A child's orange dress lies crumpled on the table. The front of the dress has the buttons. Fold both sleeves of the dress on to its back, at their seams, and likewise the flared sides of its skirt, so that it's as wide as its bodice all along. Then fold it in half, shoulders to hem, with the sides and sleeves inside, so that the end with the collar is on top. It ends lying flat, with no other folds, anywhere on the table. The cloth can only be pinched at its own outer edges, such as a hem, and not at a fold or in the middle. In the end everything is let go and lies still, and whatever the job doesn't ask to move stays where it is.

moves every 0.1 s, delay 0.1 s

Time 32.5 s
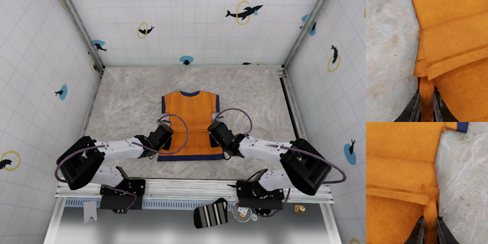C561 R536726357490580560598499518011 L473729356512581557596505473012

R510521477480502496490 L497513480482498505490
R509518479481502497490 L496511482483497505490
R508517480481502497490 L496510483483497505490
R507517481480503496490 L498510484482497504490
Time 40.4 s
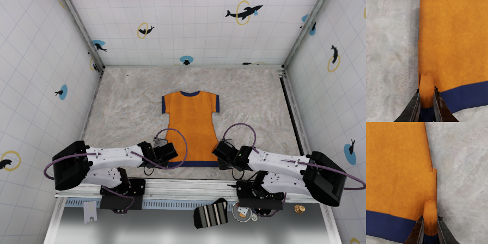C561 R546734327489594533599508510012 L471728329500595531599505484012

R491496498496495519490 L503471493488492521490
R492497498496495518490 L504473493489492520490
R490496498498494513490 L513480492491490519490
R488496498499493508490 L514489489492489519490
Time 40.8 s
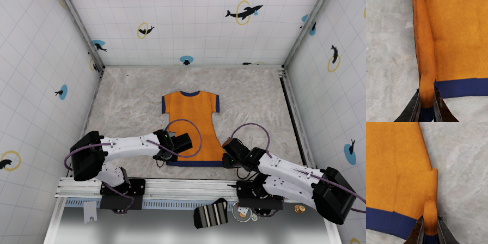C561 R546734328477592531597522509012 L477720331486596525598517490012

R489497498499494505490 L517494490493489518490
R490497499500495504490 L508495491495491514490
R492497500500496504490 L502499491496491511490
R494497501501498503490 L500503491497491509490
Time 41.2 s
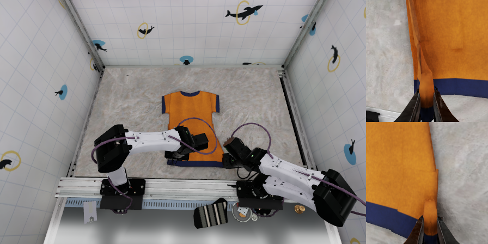C561 R545734327473592530596525512012 L485720330474594521596527497012

R496498501 L503507492498492508490
R498498501 L503507492498493507490
L503505492499494506490
L503503494499494505490
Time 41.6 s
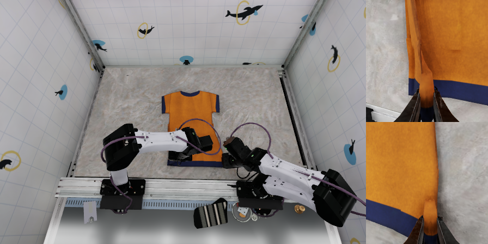C561 R544734327471591530596526513012 L487724330469593520595530504012

L503503494499495505490
L503503495498495505490
L503504495498495505490
L501502494498496505490
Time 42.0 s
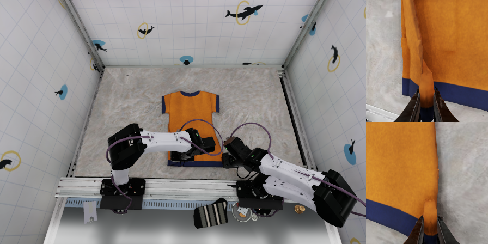C561 R544733327471591530596526514012 L489725330468593520595531508012

L499501494498497505490
L498499493498498505490
L498499494497499505490
L497499494497499505490
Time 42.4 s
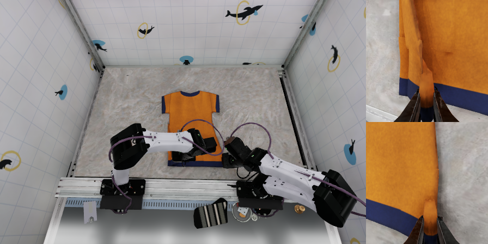C561 R544733327471591530596526514012 L490726330468593520595531510012

L497499494497499505490
L495498494497499505490
L495498494498500504490
L495499496498500503490
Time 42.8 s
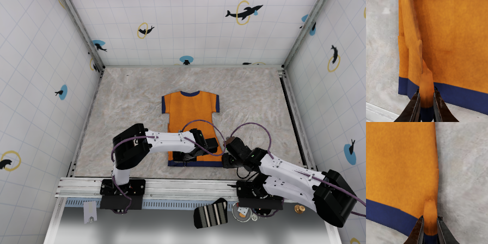C561 R544733327471591530596526514012 L490725329465592518594534510012

L497499497
L498500499
hold
hold
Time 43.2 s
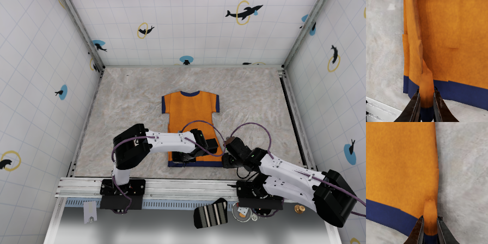C561 R544733327471591530596526514012 L489725328463591517593535509012

hold
L499491513501500499518
L499482525502500498518
L498478529503501498515
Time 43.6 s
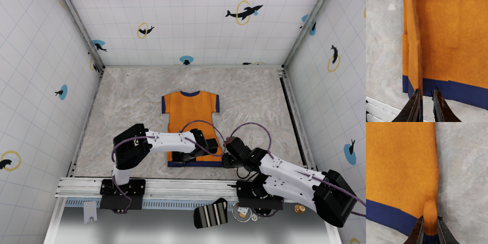C561 R544733327471591530596526513012 L489724330464592517593534510028

R499497500499500495490 L491483538505502497500
R499493500498500489490 L485489543507505497500
R499489501498501484490 L483491548509506496500
R500485505500502481490 L484492553512506494500
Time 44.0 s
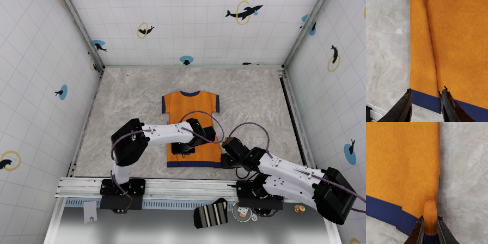C561 R542732326475593527596522515012 L486721340465592517593534512029

R504485505501504480490 L487493554513507492500
R507485505501504479490 L489494555514507492500
R508485505500504478490 L490494557515507491500
R509485504500504477490 L491493558515507491500
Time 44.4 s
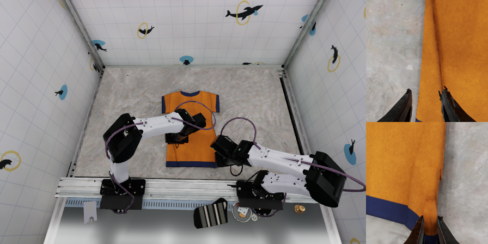C561 R539728327490596525599507514012 L481722353469593522595529512029

R509485503500504477490 L491492558516507491500
R508485502500504476490 L491491559517507491500
R508484502500504475490 L491491559517507492500
R508484502500503475490 L491489560517507492500
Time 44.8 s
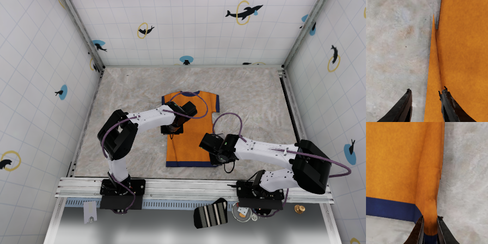C561 R536724327506597522599491513012 L476723367476593528597522512029

R506484502501504475490 L491488561518507492500
R505485501501504474490 L490489561518507492500
R502485501501505473490 L490490559517506493500
R497488502501506474490 L492490559517506492500
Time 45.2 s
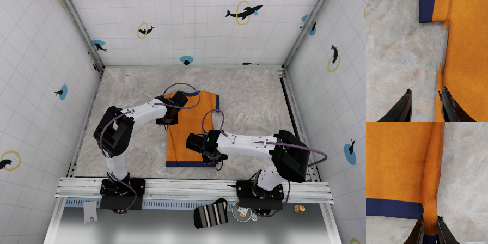C561 R530721328525595519596472510012 L471722383482591537598515511029

R493490502501508474490 L493492559516506492500
R492492501501508475490 L495494558515506492500
R500493500501506479490 L499496548513506493500
R506497500502506481490 L503494545513506493500
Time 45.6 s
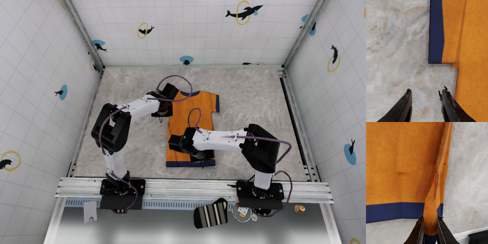C561 R521722329538591516592461504012 L466724392485590541599511510029

R510499500502505482490 L506491543514506493500
R507502501503504483490 L505491543515505493500
R507503501503503484490 L503491541514504494500
R508501501503503485490 L503490538514503494500
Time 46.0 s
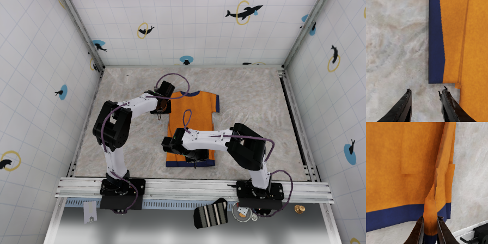C561 R519724328545588514589455498012 L466726398490589544599508508029

R509499502503502486490 L504489536513503495500
R510498502502501486490 L504487535513502495500
R510498502502501486490 L504487534513502495500
R510498501502501486490 L503487533513502495500
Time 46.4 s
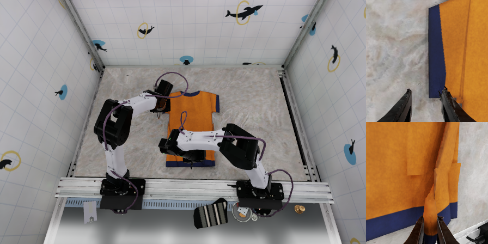C561 R517726329548587513588452494012 L465727401491588546600506507029

R510498501502500486490 L502487532512502495500
R512496501502499487490 L503487530512502495500
R513495501501499488490 L504486527512502495500
R515494502501498488490 L505485525511502496500
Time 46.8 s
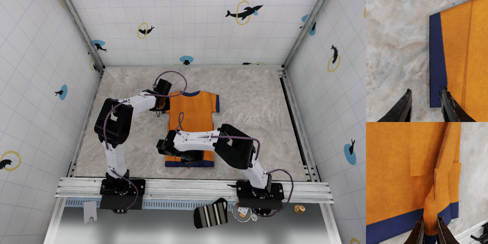C561 R516727328550586513587451493012 L465727404492588547600505507029

R515494502501498488490 L505485524511502496500
R514494502501498488490 L504486523511502497500
R514494502501498488490 L504486523511501497500
R514494501501498490490 L504487521510501497500
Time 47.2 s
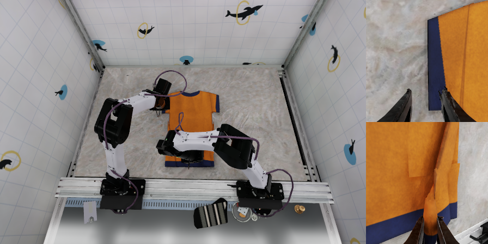C561 R517727329552584514585448493012 L465727405493587549600504506029

R512494500500499492490 L504488518508501497500
R510494499500499494490 L504491514507501497500
R506496499499500496490 L503493510505500498500
R503498499 L503497505503500499500
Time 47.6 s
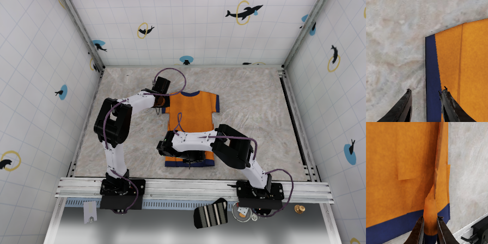C561 R520726329557581515582443493012 L466724409496584555600502505029

L502499501
hold
hold
hold
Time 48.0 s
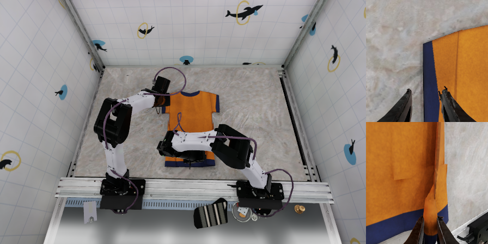C561 R520725329558580514581442494012 L466724410496583556600501505029

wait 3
L499501499
L498501499
L498501499
R496490508500500501519
R493478516501500502519
R502479537504498506515
R517485556507497508500
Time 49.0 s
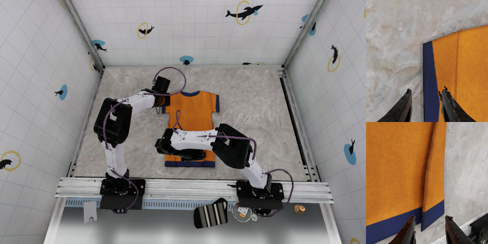C561 R517722332555582515584446492029 L466724410496583556600501505029

R528491572511495511500
R525491581515492518500
R518491586518489521500
R513493589519488522500
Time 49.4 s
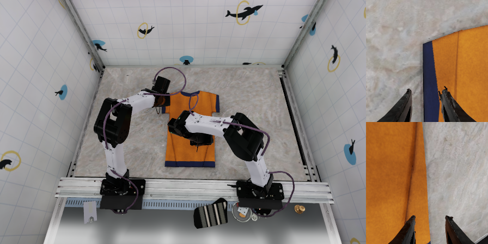C561 R531721356546587521589456487029 L466724410496583556600501505029

R511494592521488522500
R510494593522488522500
R509490595523487522500
R506487596524487523500
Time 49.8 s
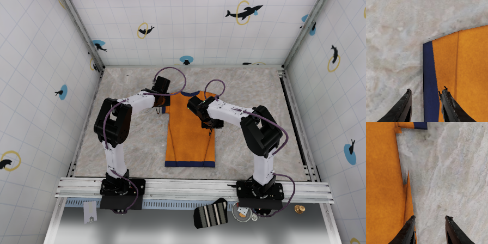C561 R541724377533589531594470485029 L466724410496583556600501505029

R502487591523487523500
R499489584522487522500
R494494571520488519500
R490499560517489516500
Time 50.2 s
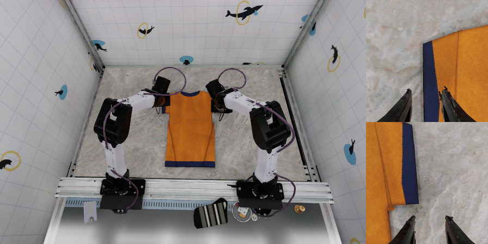C561 R548723399517588545598488487029 L466724410496583556600501505029

R486497544514491512500
R484491532513492509500
R484484526512494508500
R486483523512495507500
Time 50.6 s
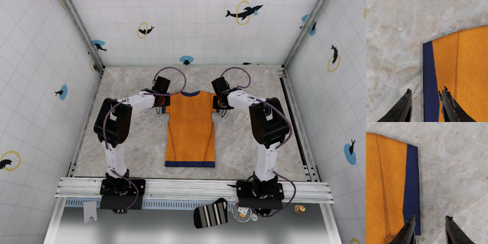C561 R548727404510587548599493491029 L466724410496583556600501505029

R488484521511496506500
R489484521511496506500
R490485519510497506500
R493487516509499505500
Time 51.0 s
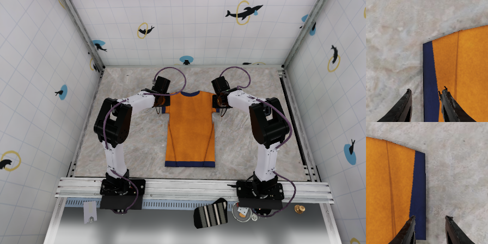C561 R546726406507586551600496494029 L466724410496583556600501505029

R495488513507500504500
R497490509505500502500
R498493505504500501500
R499494503
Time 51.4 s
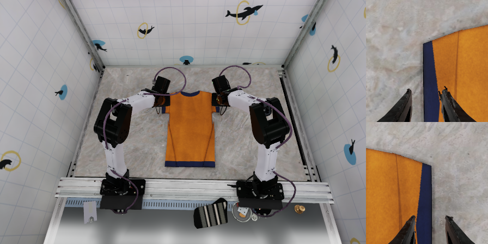C561 R545724409504583555600499494029 L466724410496583556600501505029

R500495502
R501497500
R501497499
R501497499
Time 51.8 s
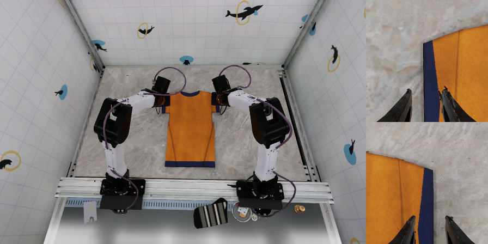C561 R545724410504583556600499494029 L466724410496583556600501505029

R501498499
R501498499
R501498499
R501500499
R502501498
R502501498
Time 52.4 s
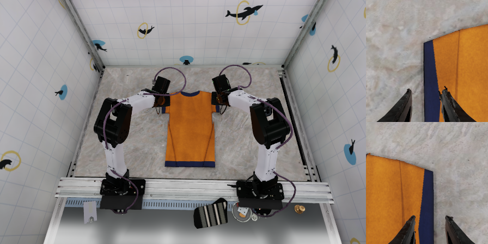C561 R545723410503582557600500494029 L466724410496583556600501505029

R502502498
R501502498
R501503498
R501502499
R501502499
R501502499
R501511499 L500509500
R501517499 L501516500
R500521501 L501520501
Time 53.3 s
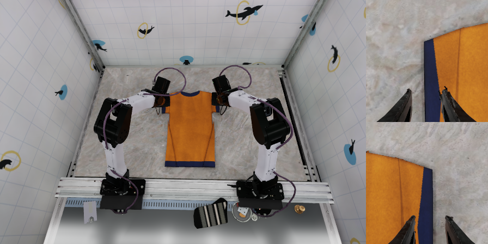C561 R545724409504583556600499494029 L465726408495584554600502505029

R499520504 L503517506
R498520505 L503512509504500498500
R499523504 L504508510505500498500
R499526502 L504507510505500498500
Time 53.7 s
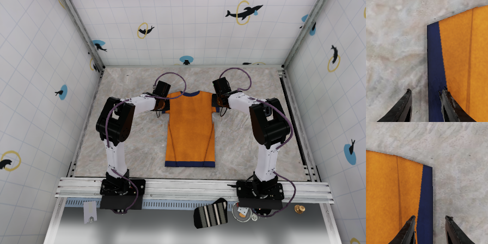C561 R545726409503582558600500494029 L465732407495585552600503505029

R499524502 L505504510504500498500
R499523502 L504504510504500498500
R500523502 L504505509504500498500
R500525501 L504506509504500498500
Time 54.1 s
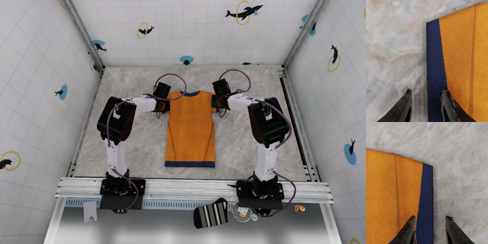C561 R545728409503581558600500494029 L465733408495585553600503505029

R500524500 L504506508504500498500
R500521501 L504503508504500498500
R500518501 L504500508504500498500
R500517501 L504499508504500498500
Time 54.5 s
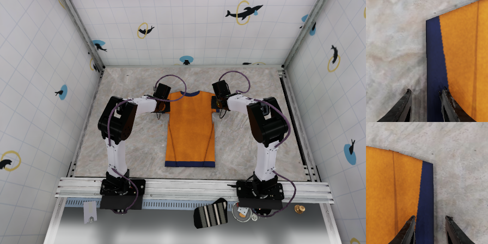C561 R545730409503581558600500494029 L465735407495585553600503505029

R500517501 L504500508504500498500
R500517500 L503500507503500498500
R500515500 L502500504
R500507500 L502500503
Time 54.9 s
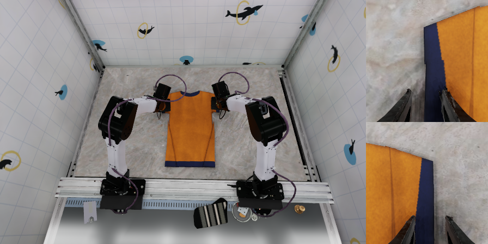C561 R545734409504583556600499494029 L466735409496583555600501506029

hold
R499499502
hold
hold
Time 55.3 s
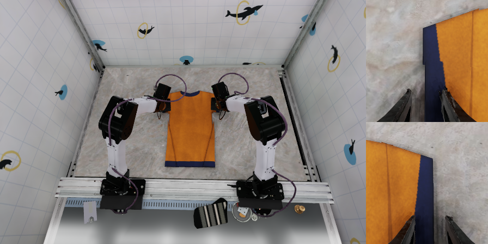C561 R545734409504582557600499494029 L466735410496583556600501506029

hold
R500500500499500500471 L500500499499500500472
R500500500499500500471 L501500499499500500472
R500500500500500500490 L501500500499500500489
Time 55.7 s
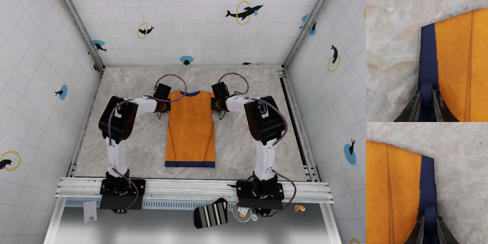C561 R545734409504582556600499494012 L466735410496583556600501506012

R499499500500500500490 L500500500499500500489
R500499500500500500490 L500500500500500500489
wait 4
L502485500501501507490
L503471500502501515490
L506462500502501522490
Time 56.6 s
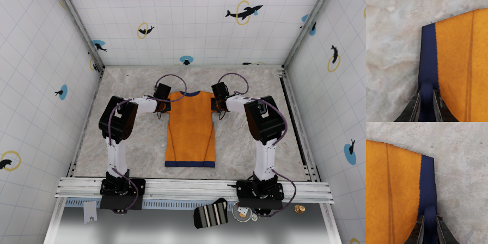C561 R545734409504582556600499494012 L466734410493583556600504506012

L510457500503502526490
L513462497502502529490
L513470494500502531490
L517485492498502530490
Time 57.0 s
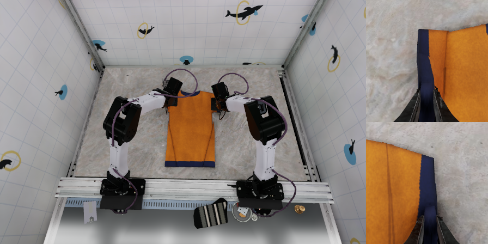C561 R545734409504582556600499494012 L475721412480576561597522504012

L518494491497502527490
L515497491497501524490
L505496492498500518490
L500497494499499514490
